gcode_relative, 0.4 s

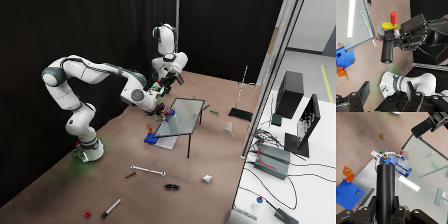R 390 -216 340, -4 64 -77, 68 58 45, 32. L 334 -94 412, -14 -82 -55, -12 -54 84, 65. Camera 954 -1103 1122, -39 70 -60, 88 48 0

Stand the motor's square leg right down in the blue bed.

T1 G91 G1 X-11.3 Y13.1 Z5.6 A0.3 B-0.8 C2.1 S0.0
T2 G91 G1 X0.0 Y0.0 Z0.0 A0.0 B0.0 C0.0 S64.6
